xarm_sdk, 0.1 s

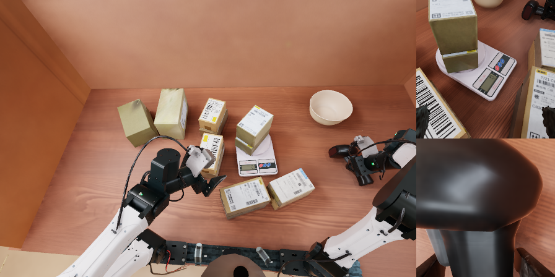R 340 -461 23, 28 9 -95, 30 -95 0, 55. L 244 62 208, 53 -69 -49, -79 -61 2, 91. Camera -3 3 822, 49 12 -86, 7 -99 -9
right.set_servo_cartesian([340.5, -461.3, 23.5, -179.8, -17.4, 17.5])
right.set_gripper_position(506)
left.set_servo_cartesian([244.5, 61.7, 207.5, 178.1, -60.6, -50.5])
left.set_gripper_position(848)

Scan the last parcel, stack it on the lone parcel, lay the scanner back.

right.set_gripper_position(743)
left.set_gripper_position(850)
